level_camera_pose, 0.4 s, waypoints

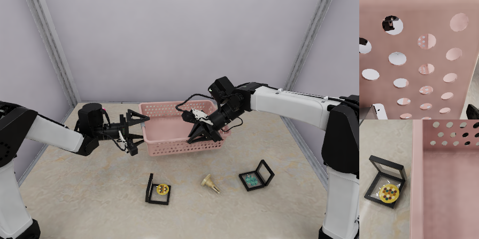R 45 469 464, -76 63 -18, -26 -3 97, 10. L -114 487 533, 96 11 26, -12 99 0, 96. Camera 650, 1 64 77, 100 -2 0
R511617366424563482474497597010 L472622383596511526488599500096

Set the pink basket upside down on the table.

R511617366424562482474497597000 L473621383596511526489599500096
